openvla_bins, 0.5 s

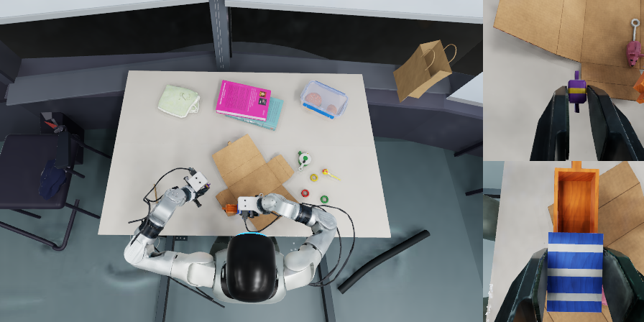R 0 188 1001, -68 27 68, 0 -93 37, 36. L -133 96 945, 51 -15 85, 64 73 -26, 14. Camera 1079, 1 -33 -94

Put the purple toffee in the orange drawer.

128 128 128 128 128 128 96 171 155 119 125 153 196 31
